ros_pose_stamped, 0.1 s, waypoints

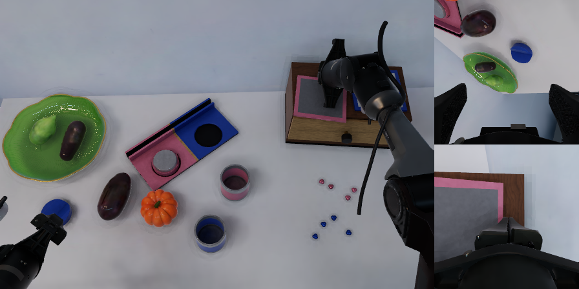R 581 -233 144, 61 5 -79, 79 -12 60, 0. L 193 322 194, 64 12 -76, -62 66 -42, 98. Camera 3 2 855, 49 1 -87, -1 -100 -2
right_pose: {position: {x: 0.5814, y: -0.2329, z: 0.1438}, orientation: {x: 0.704, y: 0.632, z: 0.258, w: 0.194}}
right_gripper: {position: 0.0000}
left_pose: {position: {x: 0.1931, y: 0.3221, z: 0.1942}, orientation: {x: -0.402, y: 0.847, z: -0.091, w: 0.336}}
left_gripper: {position: 0.0984}

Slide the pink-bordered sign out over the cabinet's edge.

right_pose: {position: {x: 0.5561, y: -0.2291, z: 0.1291}, orientation: {x: 0.706, y: 0.639, z: 0.242, w: 0.186}}
left_pose: {position: {x: 0.1934, y: 0.3224, z: 0.1940}, orientation: {x: -0.400, y: 0.849, z: -0.091, w: 0.333}}
left_gripper: {position: 0.0985}
